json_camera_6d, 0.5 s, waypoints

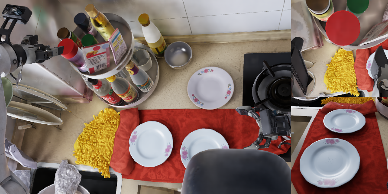R 279 101 930, -93 14 33, -2 -94 35, 121. L -274 -140 864, 40 -31 86, 91 19 -36, 74. Camera 1131, -28 -33 -90
{"right": {"position": [0.279, 0.101, 0.930], "rotation": [-0.359, -0.319, -0.877, -0.017, -0.937, 0.348], "gripper": 0.121}, "left": {"position": [-0.274, -0.140, 0.864], "rotation": [0.057, -0.930, -0.364, 0.914, 0.195, -0.355], "gripper": 0.074}}

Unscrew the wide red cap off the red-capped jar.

{"right": {"position": [0.279, 0.101, 0.930], "rotation": [-0.359, -0.319, -0.877, -0.016, -0.938, 0.347], "gripper": 0.121}, "left": {"position": [-0.243, -0.160, 0.924], "rotation": [0.062, -0.931, -0.360, 0.915, 0.197, -0.352], "gripper": 0.073}}
